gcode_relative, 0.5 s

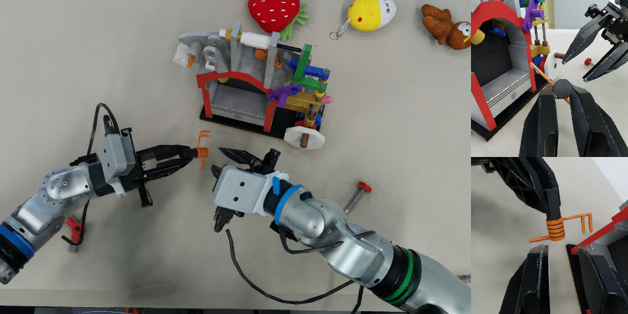R 284 -21 120, 60 70 -39, 77 -36 53, 26. L 294 35 120, 32 -95 -4, -95 -31 -6, 12. Camera 80 -42 663, 36 0 -93, 0 -100 0

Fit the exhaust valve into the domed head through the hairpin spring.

T1 G91 G1 X-1.5 Y-1.6 Z1.0 A0.0 B0.0 C0.0 S25.7
T2 G91 G1 X0.0 Y0.0 Z0.0 A0.0 B0.0 C0.0 S0.0
